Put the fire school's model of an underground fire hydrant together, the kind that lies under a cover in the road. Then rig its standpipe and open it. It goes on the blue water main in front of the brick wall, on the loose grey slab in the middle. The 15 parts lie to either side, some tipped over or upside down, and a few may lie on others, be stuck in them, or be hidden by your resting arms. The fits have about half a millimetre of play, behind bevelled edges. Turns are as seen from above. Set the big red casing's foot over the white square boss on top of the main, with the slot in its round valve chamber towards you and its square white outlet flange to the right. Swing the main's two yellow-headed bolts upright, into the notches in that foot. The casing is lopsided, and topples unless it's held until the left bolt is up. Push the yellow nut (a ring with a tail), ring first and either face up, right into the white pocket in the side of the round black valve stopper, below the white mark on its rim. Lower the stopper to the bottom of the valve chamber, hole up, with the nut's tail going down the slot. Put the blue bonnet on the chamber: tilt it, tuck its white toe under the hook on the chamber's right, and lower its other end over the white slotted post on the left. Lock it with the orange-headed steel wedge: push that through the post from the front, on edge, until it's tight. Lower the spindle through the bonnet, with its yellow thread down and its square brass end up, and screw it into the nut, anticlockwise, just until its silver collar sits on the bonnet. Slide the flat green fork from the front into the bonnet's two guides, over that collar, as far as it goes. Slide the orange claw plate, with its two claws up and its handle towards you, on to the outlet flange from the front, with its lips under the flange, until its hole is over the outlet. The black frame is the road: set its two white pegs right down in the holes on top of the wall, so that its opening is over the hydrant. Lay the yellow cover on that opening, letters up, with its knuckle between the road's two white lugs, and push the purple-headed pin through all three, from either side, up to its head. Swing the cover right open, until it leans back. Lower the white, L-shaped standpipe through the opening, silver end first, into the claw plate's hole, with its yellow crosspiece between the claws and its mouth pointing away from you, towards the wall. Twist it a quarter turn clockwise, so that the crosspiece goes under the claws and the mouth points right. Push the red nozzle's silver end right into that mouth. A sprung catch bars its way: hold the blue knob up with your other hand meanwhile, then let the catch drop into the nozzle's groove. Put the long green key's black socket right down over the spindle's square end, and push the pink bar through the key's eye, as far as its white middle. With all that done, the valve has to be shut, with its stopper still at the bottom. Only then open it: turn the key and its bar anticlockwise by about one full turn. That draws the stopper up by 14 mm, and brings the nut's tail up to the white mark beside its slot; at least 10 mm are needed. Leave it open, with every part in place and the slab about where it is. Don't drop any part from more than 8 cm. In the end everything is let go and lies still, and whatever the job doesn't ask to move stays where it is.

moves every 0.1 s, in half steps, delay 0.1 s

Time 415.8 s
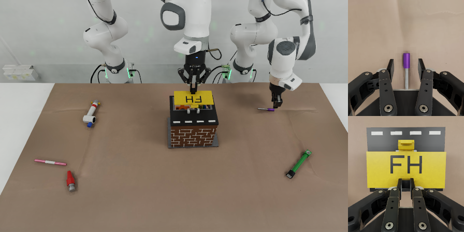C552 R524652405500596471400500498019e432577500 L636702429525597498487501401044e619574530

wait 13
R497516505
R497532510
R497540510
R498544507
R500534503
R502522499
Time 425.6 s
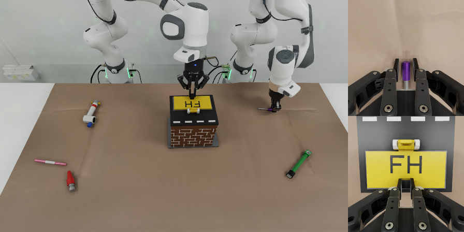C552 R524663407500595469400499498019e431577500 L639713428524597498486501401020e619573519

L500498500500500500486
L500498500500500500486
L500498500500500500486
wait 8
R499500498
hold
R499500498500500500514
R499500498500500500514
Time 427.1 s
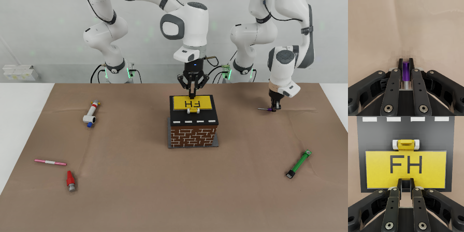C552 R524663407500595469400499498019e431577501 L639713428524597498486501401014e619573519

R499500498500500500514
R500500500500500500507
R501502502
R501504502
R501504502
R501504502
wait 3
R501478507 L500474500
R501452514 L500448500
R491412525 L495408497
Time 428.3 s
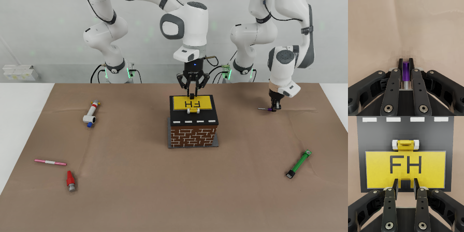C552 R524662408500595469400500498032e431577501 L639712428524597498486501401014e619574520

R482380535 L482376494
R429406536504500499500 L444356481498500504490
R381444533507502499500 L411350471497502505490
R342504520510504500500 L380362458498500507490
R320546515512506498500 L362378448499500506490
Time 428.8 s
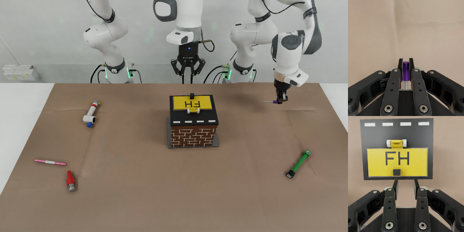C552 R515648412501596471400500499032e423574509 L636690424526596497489500401014e619575533

R319572513513508497540 L352396439501496504490
R326582513515508496540 L345408434502492506490
R333584512515508496540 L340420427504490505490
R339582510513508494538 L338430421505490506490
R343582507513508494526 L335440417508490507490
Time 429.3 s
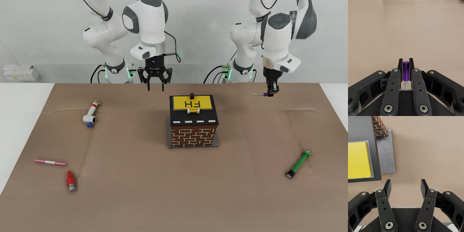C552 R482662413499598481400500506065e411572518 L612667414527596494492496400014e617575533

R344582506515510493514 L332446414508490507490
R346580505513510494500 L329452413508490507490
R347580504513508494500 L325456414508490507490
R349580502512508496500 L319468419509490508490
R352580503512508496500 L313480421509492508490
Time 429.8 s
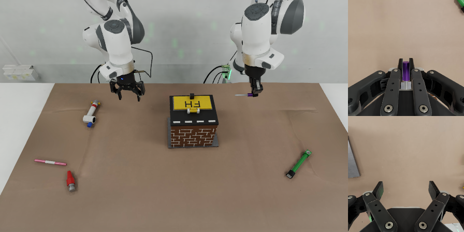C552 R450679413500600492401501513085e405573521 L586654401528596493498494400014e611574516

R365572500510506497500 L327516436509494508490
R378566497508504497500 L344544448511496507490
R400556493 L377568464511498507490
R417550489 L406576478509498505490
R434540488 L430570486507498502490
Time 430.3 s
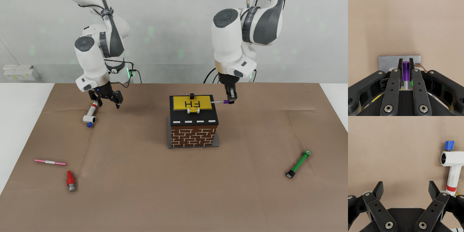C552 R426692414502600498402502518085e403573520 L560655392526597496501496400014e604577498

R444534488 L443560489
R463522489 L454542490
R477514487 L464526490
R487506487 L474518490
R491504489 L476514489
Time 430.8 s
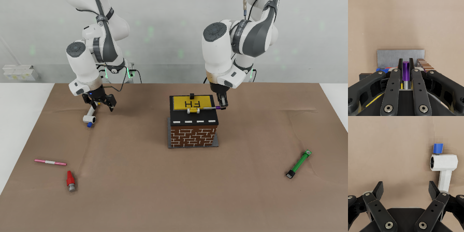C552 R418696414502600498402503518085e403573518 L555663391525597499502498400014e602579492

R491504489 L477514490
R491504489 L477516490
R491502489 L480516491
R494502492 L484512492
R497500492 L491508495
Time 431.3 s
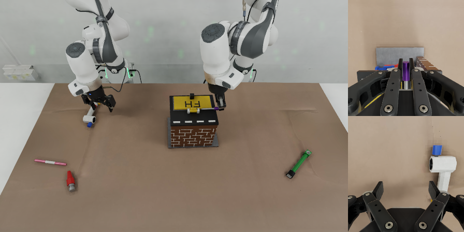C552 R417697413502600498402503517085e403573517 L553664391525597498502498400014e601579491

R499498493 L498502497
R502496493
R501496494 L504496502
L504496502
L504496502
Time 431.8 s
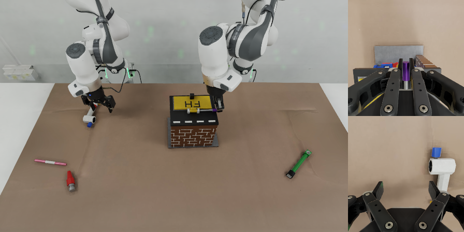C552 R417697412501600497401502517085e404573517 L551665390525597498502498400014e601580490

L502496503
L504498505
L504498505
L504498505
L504498505
L504498505
L504498505
L504498505
L504498505
L504498505
L504498505
L504498505
L504500505
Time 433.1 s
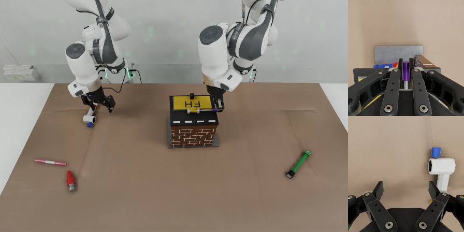C552 R417697412501600498401502517085e404573516 L551664390525597498502498400014e601580490

L502502503
L502502503
hold
hold
hold
hold
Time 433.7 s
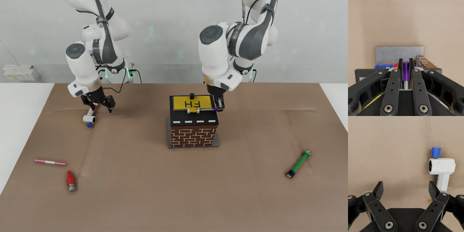C552 R417697412501600498401502517085e404573516 L552664390525597498502498400014e601580490

hold
L499500498
L496502498
L494502499
L494502499
L492502499
L492502499
L490502500
L489502499
L487502500
L484502500
L483502498
L482502499
L480502498
L482502496
L483502495
L483502495
